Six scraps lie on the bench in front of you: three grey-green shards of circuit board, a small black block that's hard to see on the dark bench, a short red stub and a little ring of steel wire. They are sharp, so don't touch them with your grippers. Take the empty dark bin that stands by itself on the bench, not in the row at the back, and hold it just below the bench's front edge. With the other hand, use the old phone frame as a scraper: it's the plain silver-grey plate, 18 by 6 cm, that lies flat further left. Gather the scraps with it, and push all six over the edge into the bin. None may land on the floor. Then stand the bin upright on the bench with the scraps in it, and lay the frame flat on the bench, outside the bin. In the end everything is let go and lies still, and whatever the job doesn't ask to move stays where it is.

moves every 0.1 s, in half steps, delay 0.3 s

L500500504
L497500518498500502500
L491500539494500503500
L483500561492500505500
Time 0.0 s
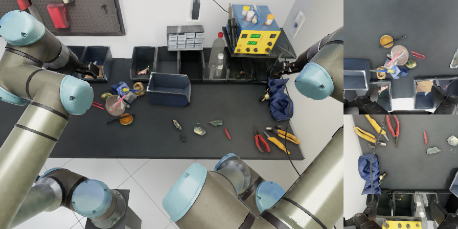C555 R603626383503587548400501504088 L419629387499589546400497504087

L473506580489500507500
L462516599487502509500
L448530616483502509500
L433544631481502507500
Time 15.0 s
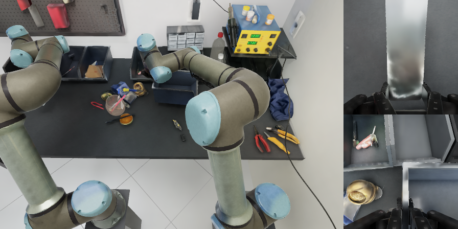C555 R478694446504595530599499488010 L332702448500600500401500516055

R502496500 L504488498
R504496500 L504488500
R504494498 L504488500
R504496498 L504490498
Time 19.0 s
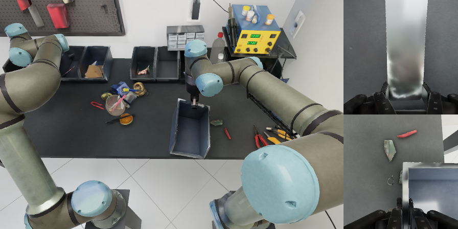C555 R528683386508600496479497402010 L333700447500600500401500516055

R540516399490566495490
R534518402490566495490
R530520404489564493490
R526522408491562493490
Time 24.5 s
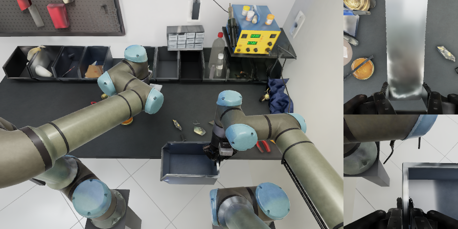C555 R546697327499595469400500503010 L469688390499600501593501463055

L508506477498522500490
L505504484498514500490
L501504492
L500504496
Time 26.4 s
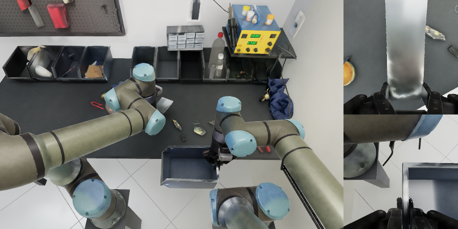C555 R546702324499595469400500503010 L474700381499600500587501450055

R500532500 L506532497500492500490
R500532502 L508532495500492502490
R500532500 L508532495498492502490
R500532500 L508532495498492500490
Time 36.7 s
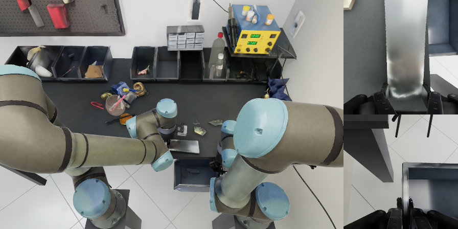C555 R561748332499595469400500504010 L494723363499600502494502400055

R526500498 L504502502500490500490
R526502498 L504502502500490500490
R528502498 L504502504500490500490
R532500497 L504500504500486500490
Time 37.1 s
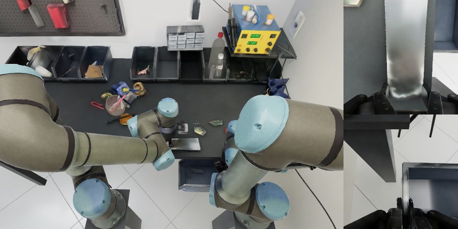C555 R567748332499595469400500504010 L494723364498600501503501400055

R530500496 L504502504500486500490
R530500496 L504502504500486500490
R532502497 L504502504500488500490
R526500496 L504500502500490500490
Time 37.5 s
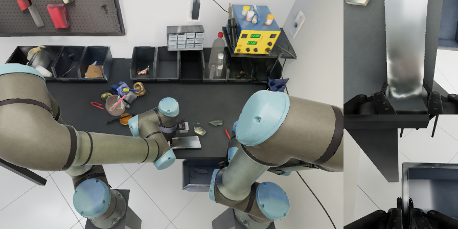C555 R573748332499595469400500504010 L495723364498600501510502401055

R526500496 L504500502500490500490
R526500496 L504502502498488500490
R532502497 L506502502498486500490
R530502496 L506502504500486502490
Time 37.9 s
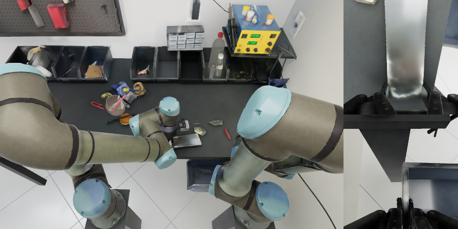C555 R578748332499595469400500504010 L496723365498600501517502401055

R530500496 L504502504500488502490
R530500496 L504502504500488502490
R526500498 L504502502500490500490
R514502499 L508502505500478500490
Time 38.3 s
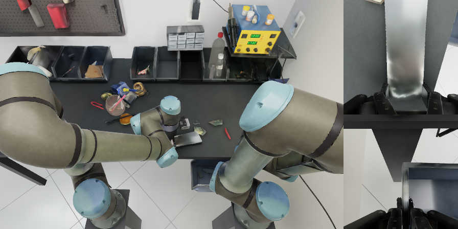C555 R583748331499595469400500504010 L497723365498600501524501403055

L511502509500468500490
L515502511500458500490
L513502511500458500490
L513502511500458500490
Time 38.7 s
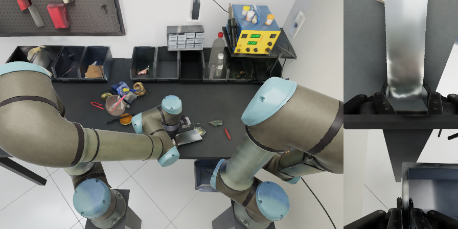C555 R587748331499595469400500504010 L498724367498600500538501407055

L513502513500458500490
L509502509500474502490
L507502507500476502490
L507502507500474500490
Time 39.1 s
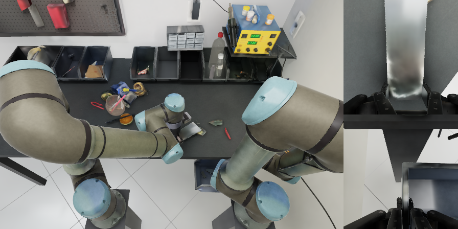C555 R587748331499595469400500504010 L501724369498600500561501421055

L509502507500472500490
L509502507498476500490
L507502507498478500490
L507502507500476500490
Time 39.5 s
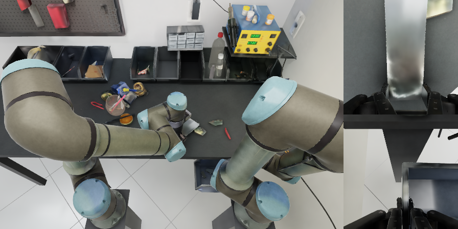C555 R587748331499595469400500504010 L502724370498600500573501432055

L506502504500480500490
L508502505500482502490
L506502504500484502490
L506502504500484500490
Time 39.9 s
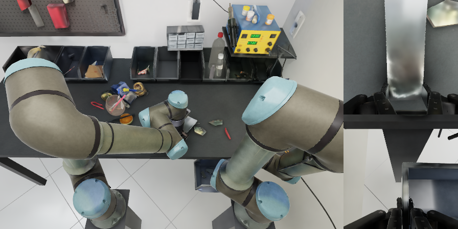C555 R587748331499595469400500504010 L504724371498600499582501443055

L504502504500486500490
L506502504500486500490
L504502504500488500490
L502502502500490500490
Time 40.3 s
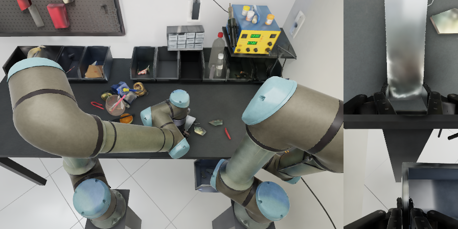C555 R587748331499595469400500504010 L505724372498600499587501451055

L502504502500492500490
L502506502500492502490
L504506502500492502490
L504506502500492500490
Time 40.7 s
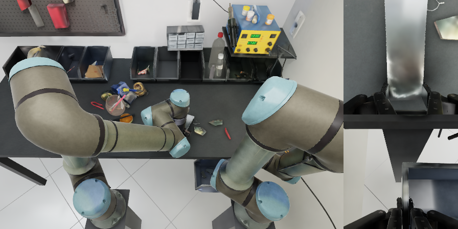C555 R587748331499595469400500504010 L505724373498600499590501457055

L504506502500492500490
L502506502500492500490
L500506502500492500490
L502504502500492500490
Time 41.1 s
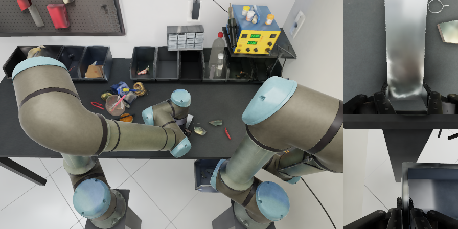C555 R587748331499595469400500504010 L506725373498600499592501462055

L502504500
L500504500
hold
hold
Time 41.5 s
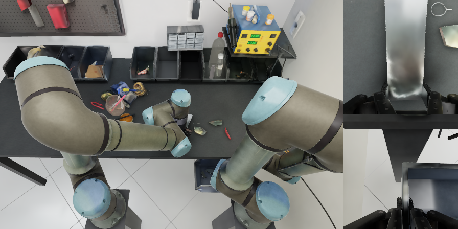C555 R587748331499595469400500504010 L506725373498600499594501466055

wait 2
L500510500
L500518500
L498526500
L498526498
L508518495
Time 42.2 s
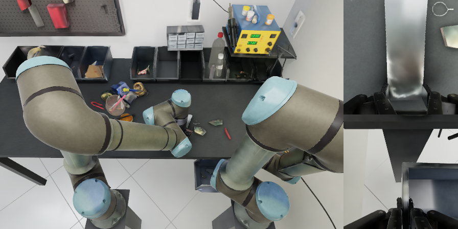C555 R587748331499595469400500504010 L507727374498600499594501466055

L521508490
L529502486
L531500486
L531500486
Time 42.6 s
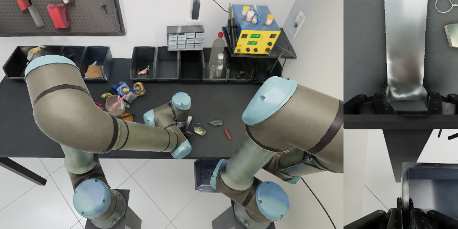C555 R587748331499595469400500504010 L508730373498600499594501466055

L521500490
L521500492498504502490
L523500492498506502490
L533500489500508500490
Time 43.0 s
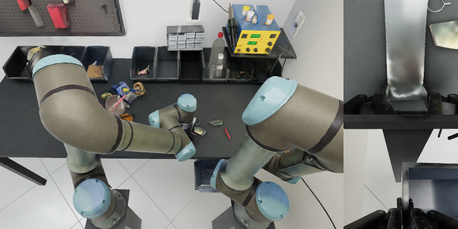C555 R587748331499595469400500504010 L513730371498600499594501466055

L527502488500508500490
L525502494500520500490
L520500500500534502490
L522500498500544500490
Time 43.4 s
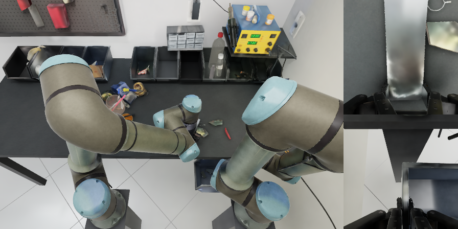C555 R587748331499595469400500504010 L518730369498600498593501463055

L522500498500544500490
L522502496498542500490
L523500494500542502490
L521500492500544502490
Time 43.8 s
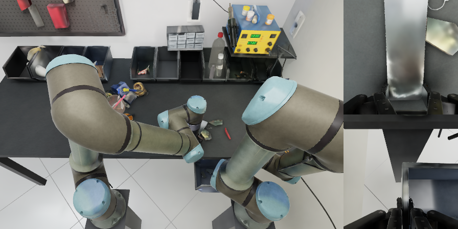C555 R587748331499595469400500504010 L522730369497600498581501442055

L521500490500544502490
L521502492500544500490
L519502490500542500490
L519500490500542500490
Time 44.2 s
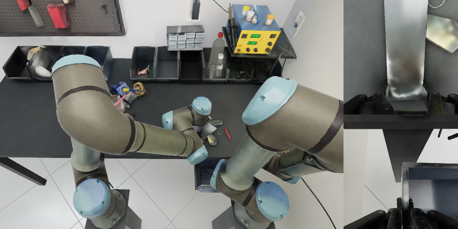C555 R587748331499595469400500504010 L526730368496600499563501422055

L517500487500542502490
L517500487500544502490
L515502487500544502490
L513502487500544502490
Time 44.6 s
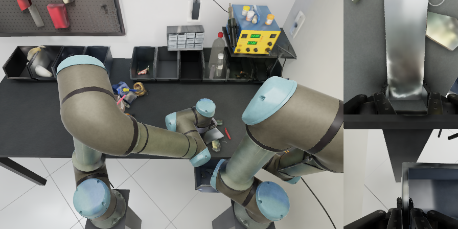C555 R587748331499595469400500504010 L529730366496600500543501410055

L513502485500542502490
L511500485500542502490
L509500485500544502490
L504500480500530500490
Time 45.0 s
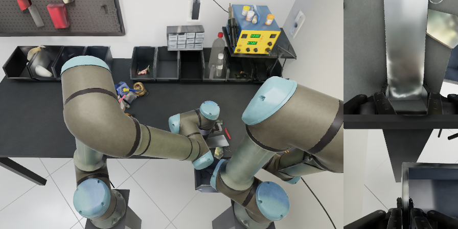C555 R587748331499595469400500504010 L532730364495600501513501401055

L500500476500516500490
L498500474500506500490
L498500476500506502490
L498500478500506500490
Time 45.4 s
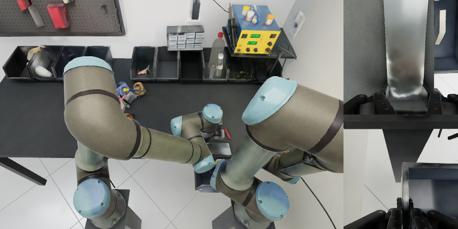C555 R587748331499595469400500504010 L533730361495600502493501400055

L497500482
L497500490
L498500496
L498496500
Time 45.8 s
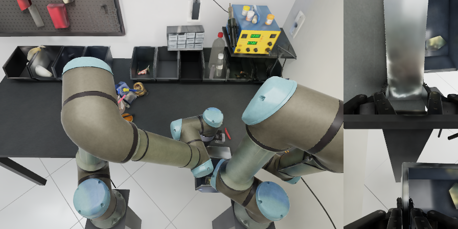C555 R587748331499595469400500504010 L533730357495600502490501401055

L498490504
L498486504
L502486506
L502488504
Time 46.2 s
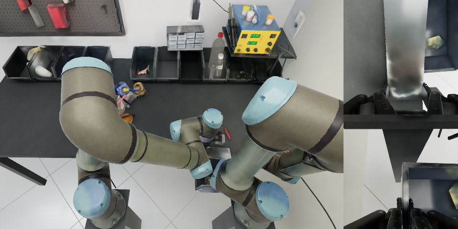C555 R587748331499595469400500504010 L533730357495600502490501401055

L502488506
L500490504
L500490504
L500492504
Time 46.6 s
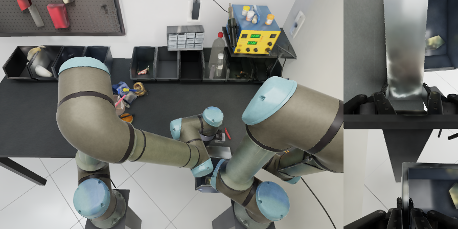C555 R587748331499595469400500504010 L533728358495600502490501401055

L500490504
L500492504
L500492502
L500492504
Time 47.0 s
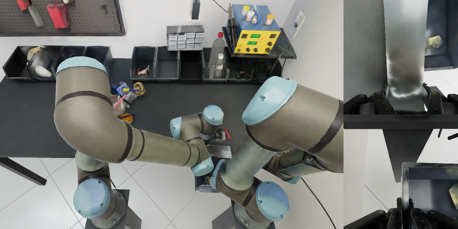C555 R587748331499595469400500504010 L533727358495600502490501401055

L500492502
L500492504
L500494502
L502492504
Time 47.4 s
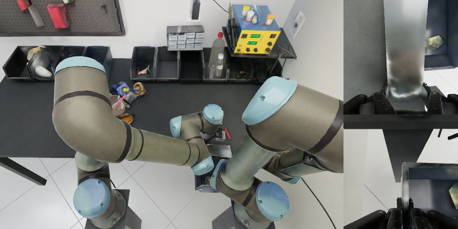C555 R587748331499595469400500504010 L533726359495600502490501401055

L502492504
L500492504
L500494502
L500494502
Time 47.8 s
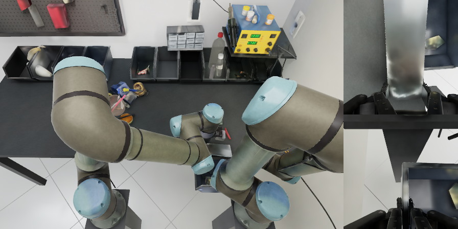C555 R587748331499595469400500504010 L533725359495600502490501401055

hold
hold
hold
hold
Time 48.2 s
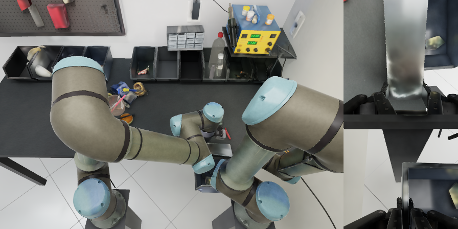C555 R587748331499595469400500504010 L533724359495600502490501401055

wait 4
L502500524500494500490
L507498589500474500490
L502500669500452502490
L484504723500438502490
L464508720500440502490
L461510661500456500490
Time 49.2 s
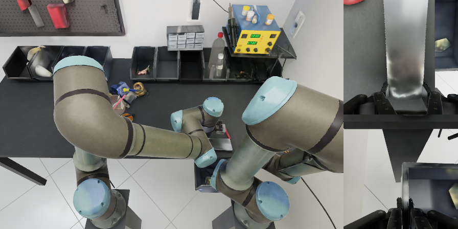C555 R587748331499595469400500504010 L534723369495600502499502400055

L478508576500478500490
L493506517
L500504498
L500504498
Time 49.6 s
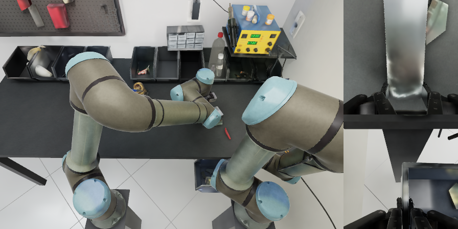C555 R587748331499595469400500504010 L528724405495600500533502406055

L500504498
L500502498
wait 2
L500514498
L500524498
L500532498
L500532500
L503522488500506500490
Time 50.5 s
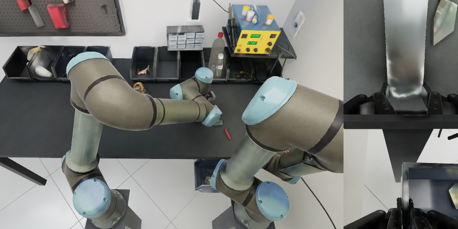C555 R587748331499595469400500504010 L529726405495600500533502406055

L506510476500510500490
L507500468500514500490
L507498468500512502490
L507498468498514500490
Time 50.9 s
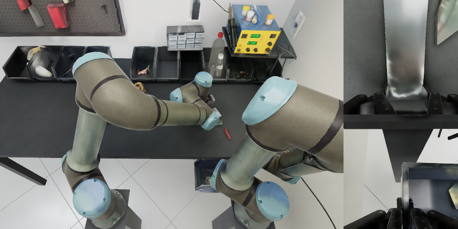C555 R587748331499595469400500504010 L529730404495600500531502405055

L505498468500514500490
L505498468500514500490
L505498468500514500490
L505498468500514500490
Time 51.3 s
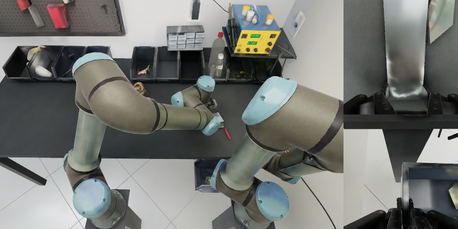C555 R587748331499595469400500504010 L530730398494600500522501402055

L503498468500514500490
L503498466500514500490
L502498470500514500490
L503498468500514500490
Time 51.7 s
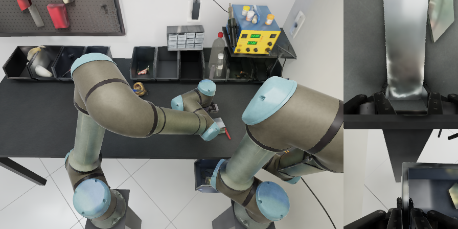C555 R587748331499595469400500504010 L531730392494600501514501401055

L501498468500514500490
L499498468500514500490
L498498470500512500490
L498498470500512500490
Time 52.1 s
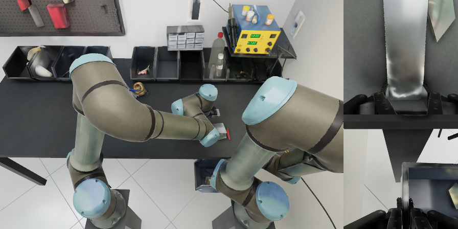C555 R587748331499595469400500504010 L532730386494600501505501400055

L499498468500514500490
L499498466500516500490
L499498468500514500490
L496498470500512500490
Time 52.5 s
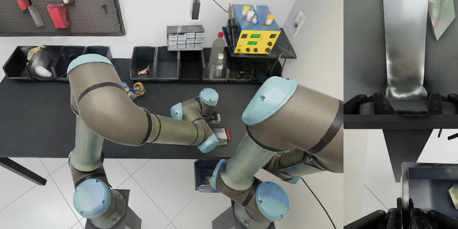C555 R587748331499595469400500504010 L531730380494600502497501400055

L494498469500512498490
L493498467500514498490
L494498469500514500490
L494498469500514500490
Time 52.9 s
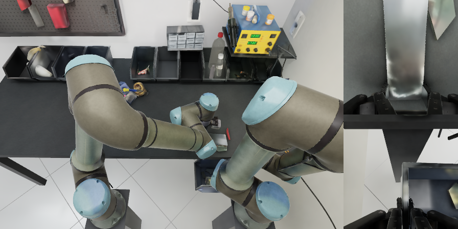C555 R587748331499595469400500504010 L531730375494600502489501401055

L492498469500512500490
L491498467500514500490
L492498469500512500490
L490498471500510500490
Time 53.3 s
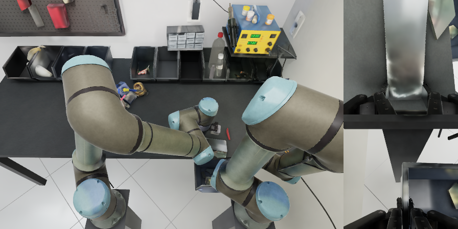C555 R587748331499595469400500504010 L530730369495600502480501402055

L490498473
L490498473
L492498475
L492498479
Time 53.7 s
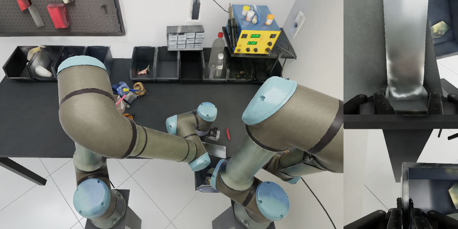C555 R587748331499595469400500504010 L528730364494600503474501403055

L492496481
L493496483
L497498490
hold
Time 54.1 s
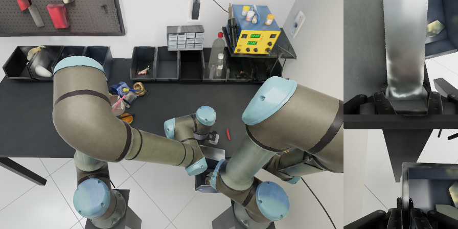C555 R587748331499595469400500504010 L526730360494600503474501403055

L500492502
L500488504
L500484506
L501486508
